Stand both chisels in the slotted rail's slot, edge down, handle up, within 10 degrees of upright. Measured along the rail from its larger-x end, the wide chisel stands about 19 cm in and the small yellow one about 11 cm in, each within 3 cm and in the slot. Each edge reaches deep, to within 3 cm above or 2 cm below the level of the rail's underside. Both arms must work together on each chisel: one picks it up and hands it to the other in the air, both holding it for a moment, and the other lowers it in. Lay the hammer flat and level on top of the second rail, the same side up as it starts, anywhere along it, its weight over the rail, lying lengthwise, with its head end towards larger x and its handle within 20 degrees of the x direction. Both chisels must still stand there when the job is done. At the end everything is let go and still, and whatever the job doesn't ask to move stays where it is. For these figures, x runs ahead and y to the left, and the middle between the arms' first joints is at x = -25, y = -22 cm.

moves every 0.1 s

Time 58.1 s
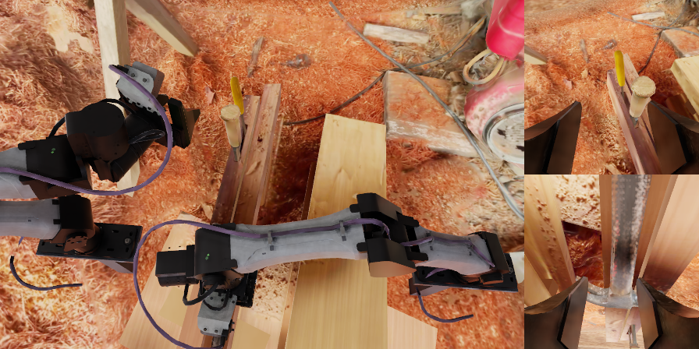C564 R492694292504600502401504517051 L467638356545514588589498455066

R540426493498501503500
R533439493498501504500
R523461493498501503500
R517475493
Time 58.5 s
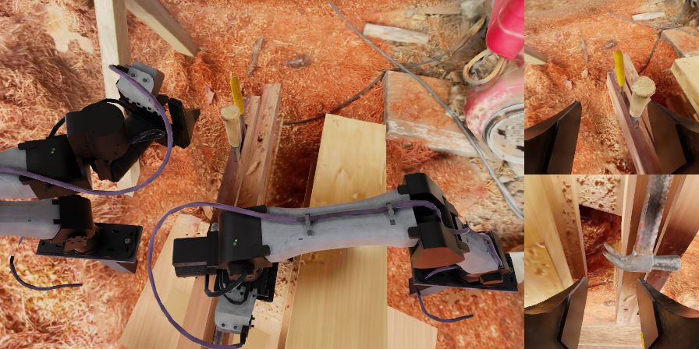C564 R500681293502600501401502517051 L467638356545514588589498455066

R511480493
R508479493
R508478493
R507478493
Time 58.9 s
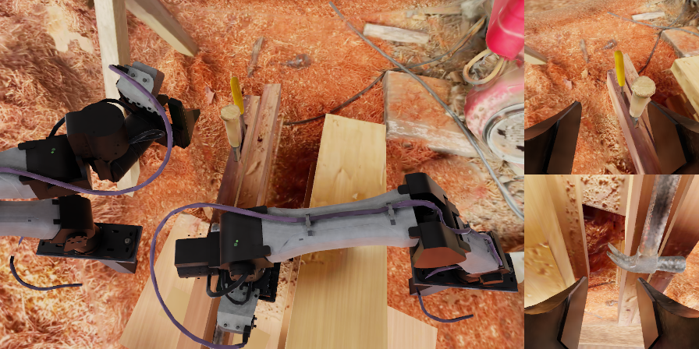C564 R501681293503600502402503517051 L467638356545514588589498455066

R506478493498500503500
R504481494
R504488496
R503498498
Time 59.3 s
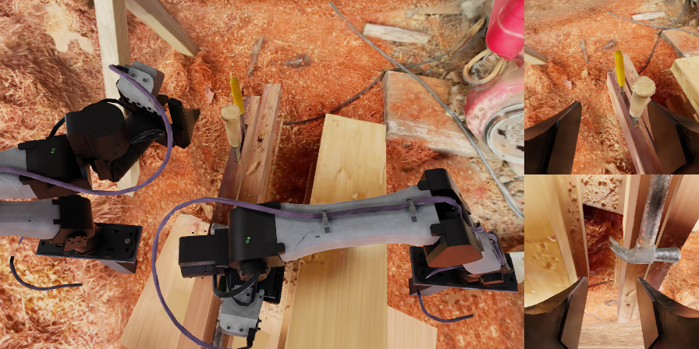C564 R502675291500600500402500517051 L467638356545514588589498455066

R502503500
R500504500
R499503500
R499503500
R499503500
R499503500
R499503500
R499503500
R499503500
R499503500
R499503500
R499502500
R499502500
R499502500
R499502501
R499502500
R499502500
R499502500
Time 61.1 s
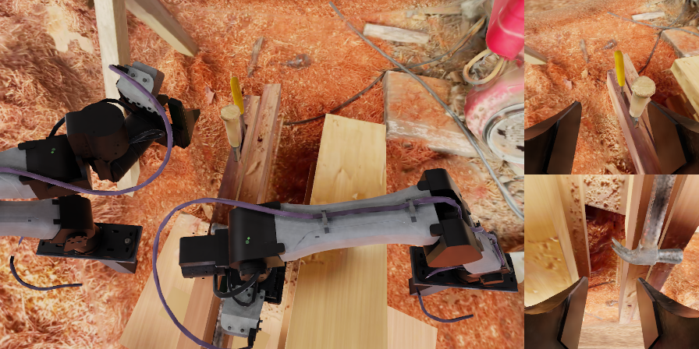C564 R502676291501600500402501517051 L467638356545514588589498455066

hold
hold
hold
hold
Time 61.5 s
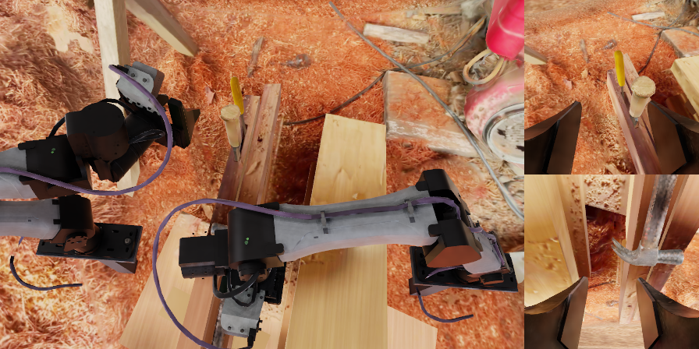C564 R502676291501600500402501517051 L467638356545514588589498455066

done
